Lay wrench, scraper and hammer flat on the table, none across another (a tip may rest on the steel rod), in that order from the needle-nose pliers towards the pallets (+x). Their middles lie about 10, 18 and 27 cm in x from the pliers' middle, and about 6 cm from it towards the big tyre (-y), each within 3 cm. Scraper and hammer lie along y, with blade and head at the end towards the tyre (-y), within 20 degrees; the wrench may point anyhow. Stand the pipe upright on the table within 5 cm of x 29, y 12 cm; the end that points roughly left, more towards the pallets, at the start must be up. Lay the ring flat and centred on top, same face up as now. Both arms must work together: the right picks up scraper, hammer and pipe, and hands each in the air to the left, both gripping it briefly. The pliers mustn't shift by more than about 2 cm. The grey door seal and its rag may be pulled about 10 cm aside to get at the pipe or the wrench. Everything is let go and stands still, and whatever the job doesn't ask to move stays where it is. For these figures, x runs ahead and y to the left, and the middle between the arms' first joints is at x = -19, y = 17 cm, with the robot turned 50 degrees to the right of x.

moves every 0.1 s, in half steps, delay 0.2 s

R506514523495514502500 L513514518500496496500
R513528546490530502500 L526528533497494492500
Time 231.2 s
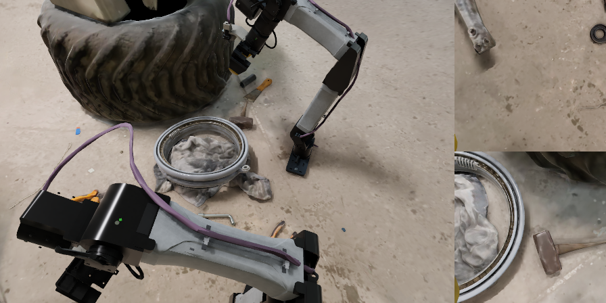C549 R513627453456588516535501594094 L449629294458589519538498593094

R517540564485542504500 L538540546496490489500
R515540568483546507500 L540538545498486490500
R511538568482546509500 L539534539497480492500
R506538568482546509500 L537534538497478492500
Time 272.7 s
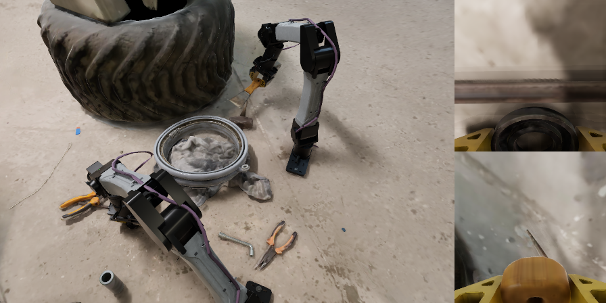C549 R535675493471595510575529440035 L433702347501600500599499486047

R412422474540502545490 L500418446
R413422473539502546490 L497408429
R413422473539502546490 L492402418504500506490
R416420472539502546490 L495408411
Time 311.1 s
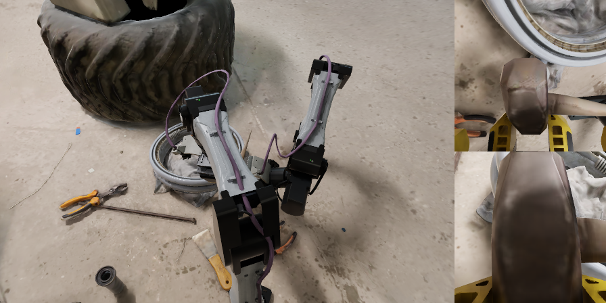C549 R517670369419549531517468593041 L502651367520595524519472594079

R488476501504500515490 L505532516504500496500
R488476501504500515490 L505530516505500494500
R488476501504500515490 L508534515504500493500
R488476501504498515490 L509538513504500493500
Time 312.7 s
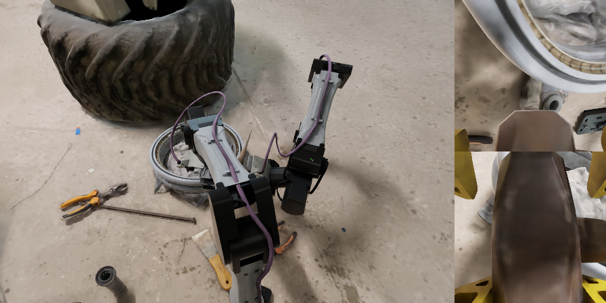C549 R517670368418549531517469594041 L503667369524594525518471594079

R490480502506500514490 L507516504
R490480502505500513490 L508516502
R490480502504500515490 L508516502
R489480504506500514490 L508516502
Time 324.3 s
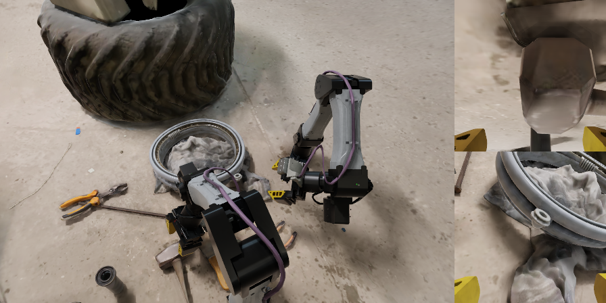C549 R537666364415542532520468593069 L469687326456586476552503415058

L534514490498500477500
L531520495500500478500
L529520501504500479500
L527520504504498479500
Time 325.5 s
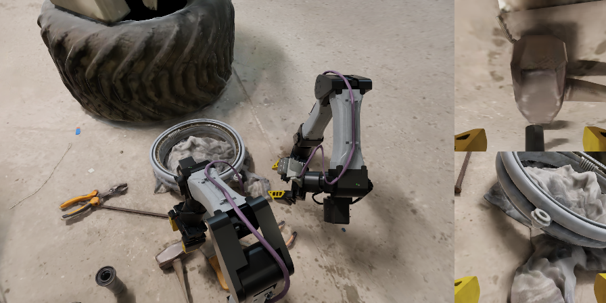C549 R537666364415542532520468593069 L473683326464590477553499415058

L497502496
hold
hold
hold
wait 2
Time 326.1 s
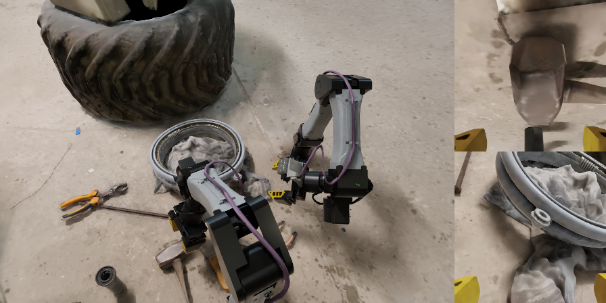C549 R537666364415542532520468593069 L473684326465591477553499415058

hold
hold
hold
hold
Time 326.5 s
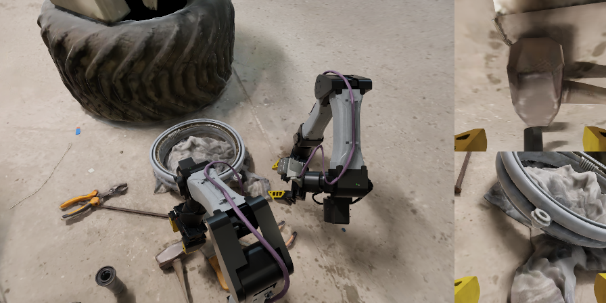C549 R537666364415542532520468593069 L474684326465591476553498415058

hold
hold
hold
hold
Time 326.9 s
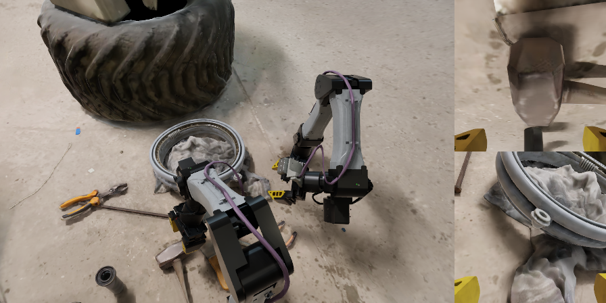C549 R537666364415542532520468593069 L474684326465591477553498415058

hold
hold
hold
hold
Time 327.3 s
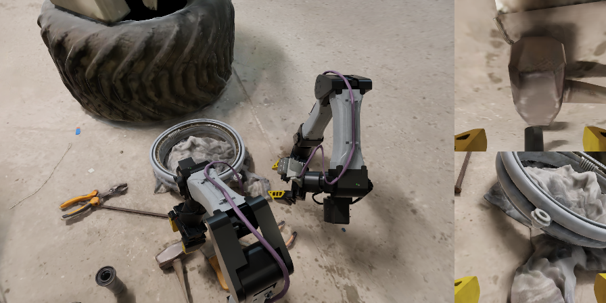C549 R537666364415542532520468593069 L473684326465591477553499415058

done
